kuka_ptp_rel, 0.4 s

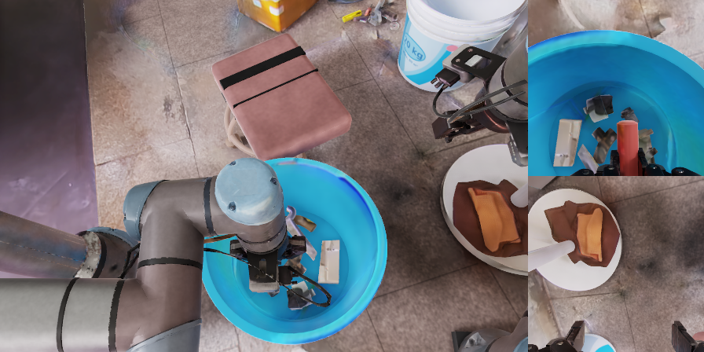R joints -38 -59 -115 -90 72 43, 353 -286 350, 31 -12 -94, -12 98 -16, 87. L joints 6 -108 126 -107 -91 -88, 166 60 201, -1 0 -100, -8 100 0, 20. Camera -2 -11 874, 45 13 -88, 6 -99 -11

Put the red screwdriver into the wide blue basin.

L: PTP_REL {A1 -0.03, A2 8.27, A3 8.23, A4 -16.50, A5 0.00, A6 -0.03}
L: GRIP(0.0)
